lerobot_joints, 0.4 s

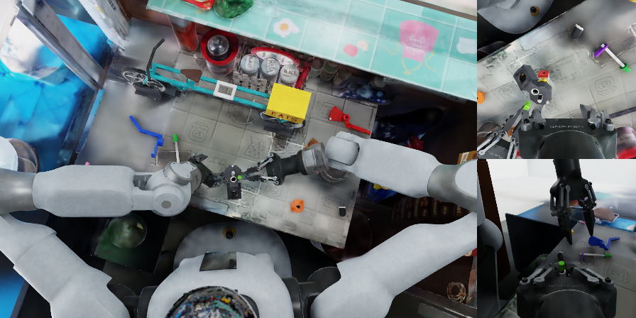R joints 52 36 -131 114 63 30 -32, 294 -63 135, -10 90 -42, 99 12 4, 11. L joints -35 -45 76 -137 38 -31 59, 328 14 154, 30 -30 -91, 71 70 0, 65. Camera 160 -41 1182, 17 -1 -98, -6 -100 0
{"right_j1.pos": 52.2, "right_j2.pos": 35.8, "right_j3.pos": -130.7, "right_j4.pos": 114.2, "right_j5.pos": 63.1, "right_j6.pos": 30.2, "right_j7.pos": -31.7, "right_grip.pos": 11, "left_j1.pos": -34.6, "left_j2.pos": -44.5, "left_j3.pos": 75.7, "left_j4.pos": -136.9, "left_j5.pos": 37.6, "left_j6.pos": -31.3, "left_j7.pos": 58.6, "left_grip.pos": 64}

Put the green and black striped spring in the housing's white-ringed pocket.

{"right_j1.pos": 47.2, "right_j2.pos": 35.5, "right_j3.pos": -126.3, "right_j4.pos": 114.0, "right_j5.pos": 61.7, "right_j6.pos": 28.6, "right_j7.pos": -30.0, "right_grip.pos": 0, "left_j1.pos": -34.6, "left_j2.pos": -44.5, "left_j3.pos": 75.7, "left_j4.pos": -136.9, "left_j5.pos": 37.6, "left_j6.pos": -31.3, "left_j7.pos": 58.6, "left_grip.pos": 64}
